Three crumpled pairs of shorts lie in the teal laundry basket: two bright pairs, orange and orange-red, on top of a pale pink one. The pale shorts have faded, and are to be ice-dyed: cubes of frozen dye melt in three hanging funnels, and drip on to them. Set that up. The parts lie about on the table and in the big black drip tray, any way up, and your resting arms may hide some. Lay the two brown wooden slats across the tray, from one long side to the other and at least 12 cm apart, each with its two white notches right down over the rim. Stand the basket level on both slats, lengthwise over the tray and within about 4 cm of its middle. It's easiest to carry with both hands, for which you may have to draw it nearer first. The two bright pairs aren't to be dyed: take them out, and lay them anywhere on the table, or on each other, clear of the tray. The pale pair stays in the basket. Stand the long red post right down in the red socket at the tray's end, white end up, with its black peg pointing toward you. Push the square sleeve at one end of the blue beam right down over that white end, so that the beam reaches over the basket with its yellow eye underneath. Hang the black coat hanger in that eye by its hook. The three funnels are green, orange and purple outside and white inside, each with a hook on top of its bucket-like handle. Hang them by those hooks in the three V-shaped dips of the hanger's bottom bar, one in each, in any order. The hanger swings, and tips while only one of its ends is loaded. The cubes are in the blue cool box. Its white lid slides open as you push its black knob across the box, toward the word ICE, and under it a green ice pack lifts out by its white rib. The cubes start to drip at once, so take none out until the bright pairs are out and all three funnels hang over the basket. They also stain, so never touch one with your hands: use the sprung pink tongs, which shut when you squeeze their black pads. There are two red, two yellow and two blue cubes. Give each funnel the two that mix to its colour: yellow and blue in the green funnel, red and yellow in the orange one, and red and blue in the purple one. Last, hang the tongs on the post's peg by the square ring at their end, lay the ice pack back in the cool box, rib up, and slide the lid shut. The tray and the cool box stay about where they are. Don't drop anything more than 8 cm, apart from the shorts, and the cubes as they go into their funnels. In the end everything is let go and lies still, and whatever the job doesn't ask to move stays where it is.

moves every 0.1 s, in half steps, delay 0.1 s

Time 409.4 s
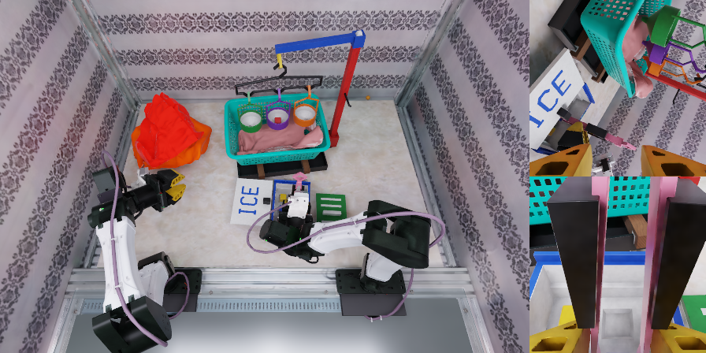C560 R527714354510538592599499490031 L445679351568539561507413548026

R500456500
R498442501
R494432502
R493426505
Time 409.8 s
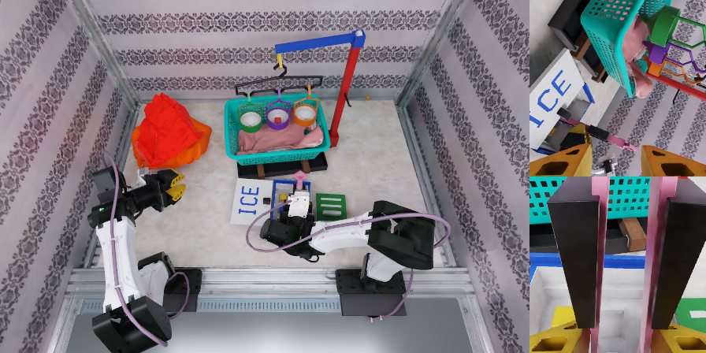C560 R528712354511538592599495490031 L445679351568539561507413548026

R495418504
R497408503501500504500
R499402503
R503400501
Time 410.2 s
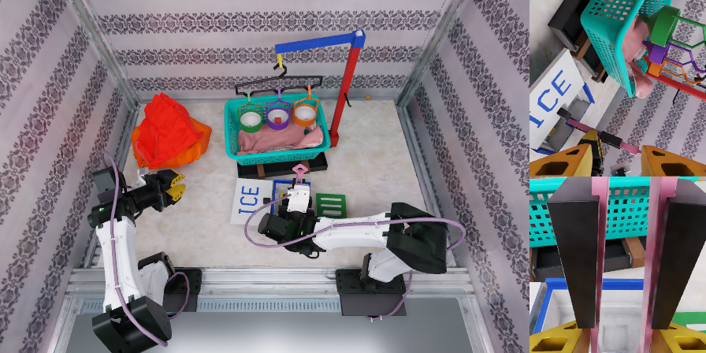C560 R526701354510538592599499490031 L445679351568539561507413548026

R504426501
R506450500
R508470499
R506472500
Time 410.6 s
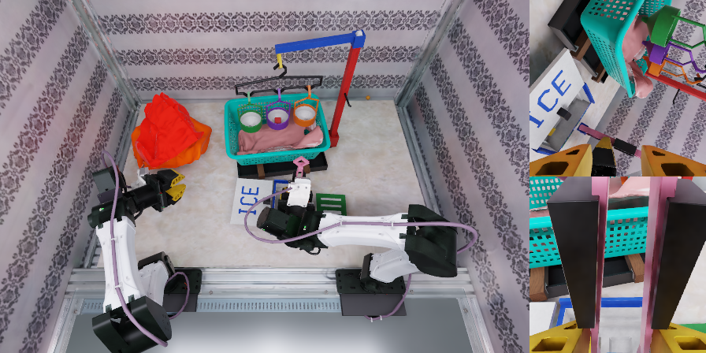C560 R526695354510538592599498490031 L445679351568539561507413548026

R503470501
R501470502
R501472502
R501480502
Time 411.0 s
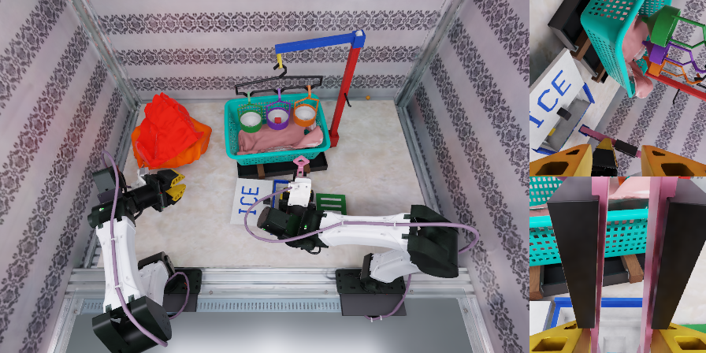C560 R526692354510538592599498490031 L445679351568539561507413548026

R502492499
R500500500
hold
hold
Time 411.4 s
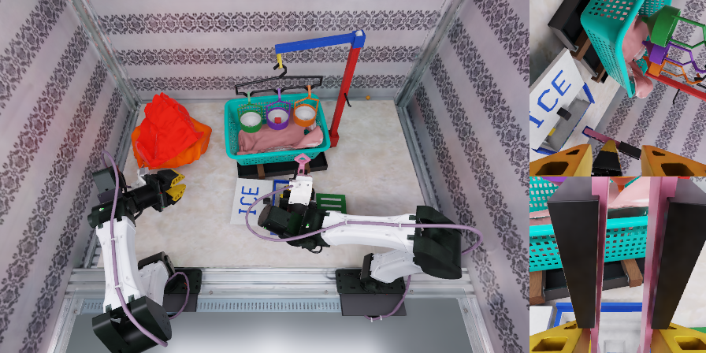C560 R527691354510538592599498490031 L445679351568539561507413548026

hold
R486482507509496501500
R472462516519494500500
R455448522522488501500
R444442526524484502500
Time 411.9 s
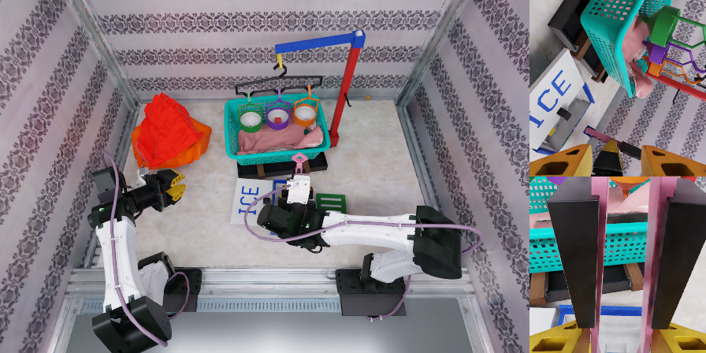C560 R524689356508534594600495493031 L445679351568539561507413548026

R438432535520480503500
R437422544520478503500
R450412562518478508500
R457402577518478515500
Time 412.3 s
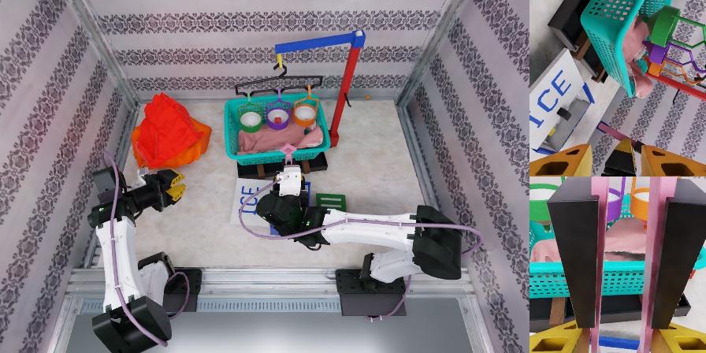C560 R519682361502527596600492500031 L445679351568539561507413548026

R465400593519480517500
R468402601521480518500
R465418597521480516500
R459440593519478512500
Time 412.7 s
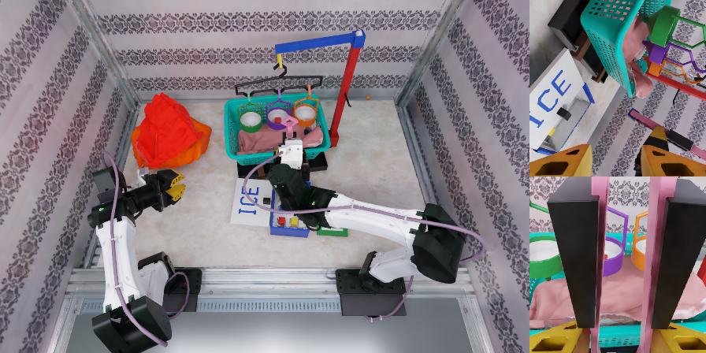C560 R520667378500519598600497501031 L445679351568539561507413548026

R452464581518478508500
R454470574518478508500
R455468565518480508500
R459464557519480510500
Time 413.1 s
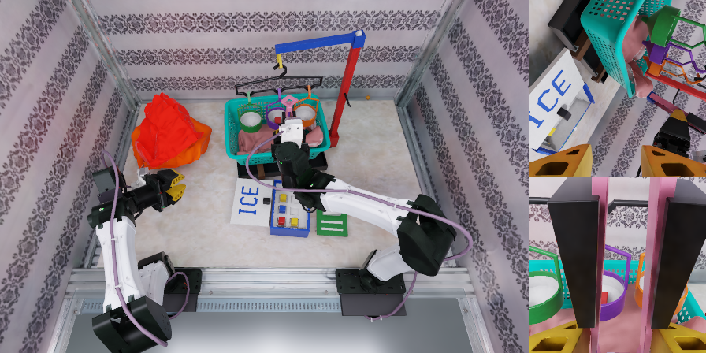C560 R519665390497516599600495504031 L445679351568539561507413548026

R462464548519482512500
R463472532515482512500
R465474527515484512500
R466476525515484512500
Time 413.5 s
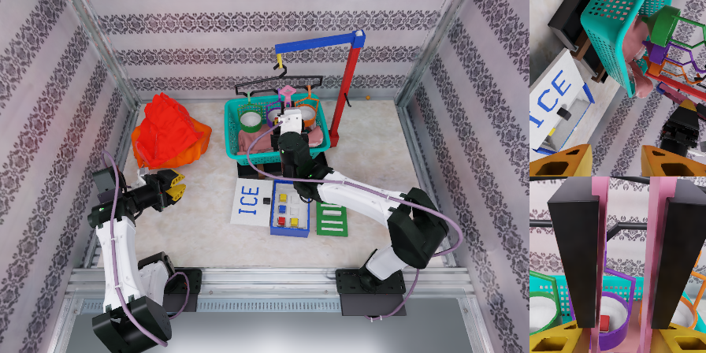C560 R518662395495513599600495506031 L445679351568539561507413548026

R469476526515486512500
R469478526514486510500
R469478526514486510500
R469476526514486510500
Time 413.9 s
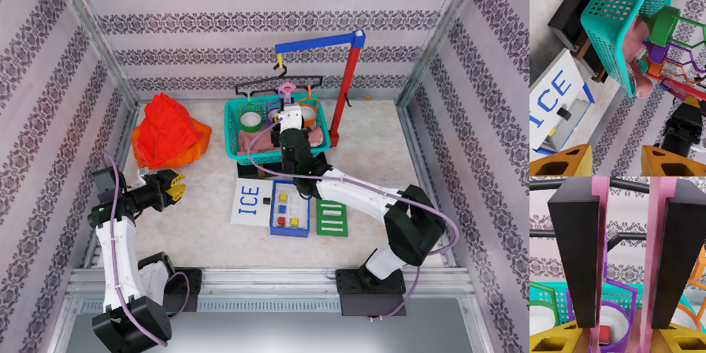C560 R518661398494510599600494507031 L445679351568539561507413548026

R470478523514486510500
R470480517512486511500
R471482513512488511500
R471484508512488511500
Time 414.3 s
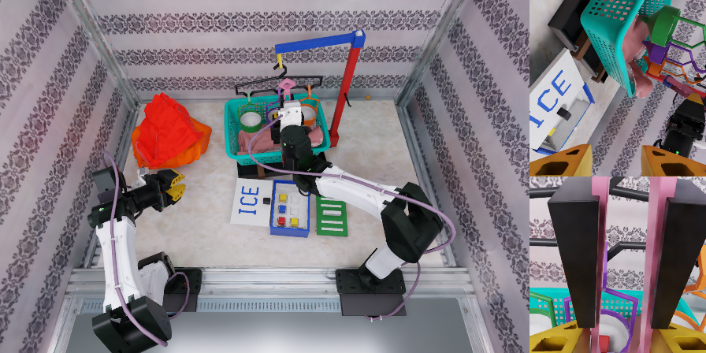C560 R517661400493509599600494507031 L445679351568539561507413548026

R472484510510488511500
R473484507510488511500
R473486507510488511500
R477486506510490509500
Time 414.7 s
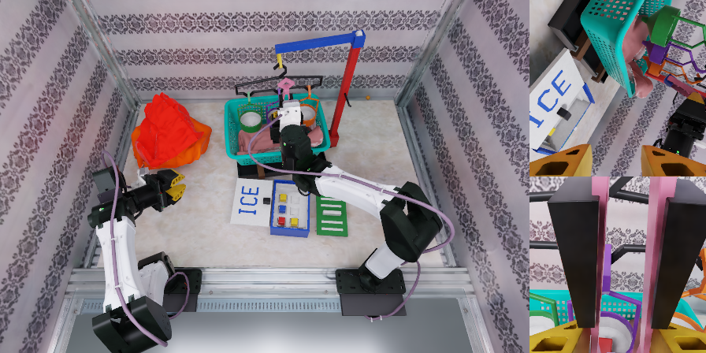C560 R516660400492508599599495509031 L445679351568539561507413548026

R484484503510494509500
R492482501507496508500
R496484501506498506500
R498490501
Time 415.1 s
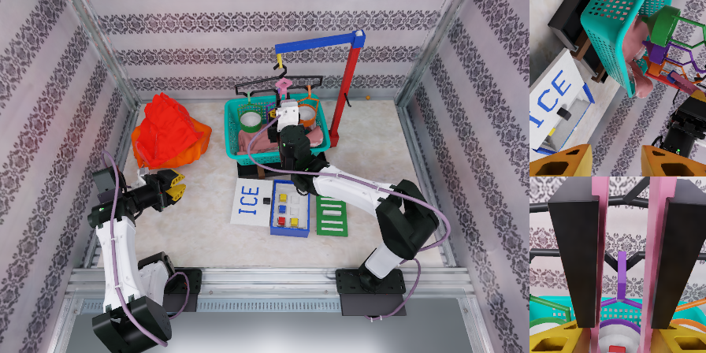C560 R514659401488505599599498512031 L445679351568539561507413548026

R500496500
hold
hold
R502504499
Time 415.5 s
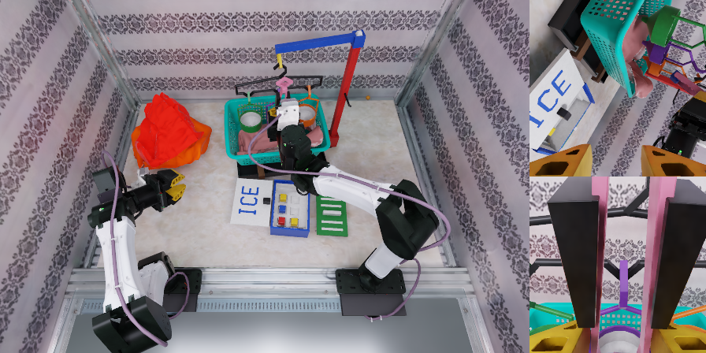C560 R514658401487503599599499513031 L445679351568539561507413548026

R502504499
R502504499
R502504499
R502504499
R500504500
R500504500
R500504500
R500504500
R500504500
R500504500
R498514520
R498524535500500500500
R498524537
R498516535505500502500
R495498527509498507500
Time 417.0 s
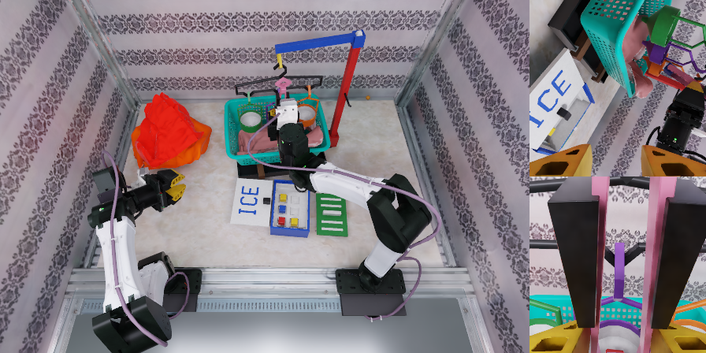C560 R514664406489506599599496511031 L445679351568539561507413548026

R494490525512498509500
R496486518509498507500
R495486515509498507500
R494486513509498507500
